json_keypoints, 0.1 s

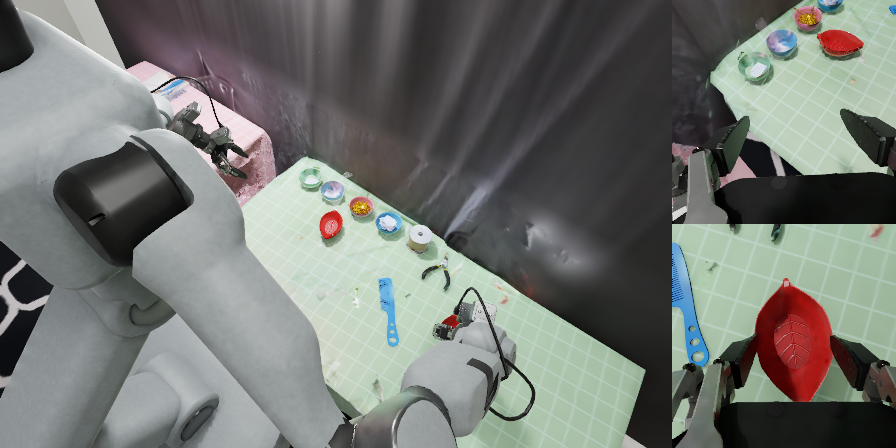R 402 -495 81, 41 16 -90, 38 -92 1, 71. L 435 265 169, 47 -48 -74, -71 -70 0, 85. Camera -78 -510 1009, 48 39 -78, 63 -78 0
{"right": {"points": [353.0, -514.5, 188.1, 385.1, -453.1, 80.2, 419.8, -536.9, 80.9]}, "left": {"points": [378.2, 321.6, 257.8, 397.7, 227.6, 168.7, 472.2, 301.4, 168.8]}}

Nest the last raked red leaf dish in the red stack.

{"right": {"points": [328.5, -472.8, 192.7, 370.7, -425.7, 85.2, 389.0, -491.6, 85.2]}, "left": {"points": [378.3, 321.7, 258.1, 397.7, 227.4, 169.0, 472.5, 301.8, 169.1]}}
